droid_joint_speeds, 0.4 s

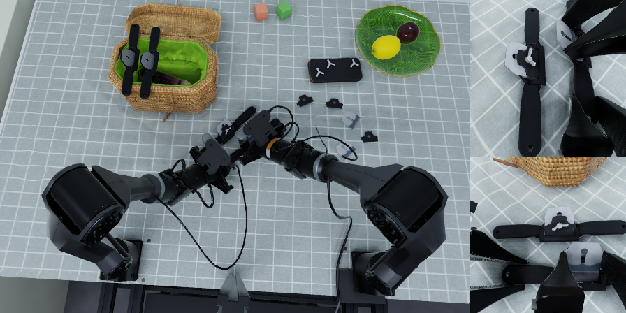R joints 42 110 -50 -12 -8 9, 317 10 37, 49 48 -72, 70 -71 0, 44. L joints -41 99 -23 5 -26 -2, 249 64 14, 48 -50 -72, -72 -69 0, 24. Camera -4 32 878, 30 1 -95, 5 -100 0

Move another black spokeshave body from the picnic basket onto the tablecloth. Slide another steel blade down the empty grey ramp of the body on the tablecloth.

[-0.01, 0.02, 0.09, 0.07, -0.11, -0.09, 0.61, 0.00, 0.00, 0.00, 0.00, 0.00, 0.00, 1.00]
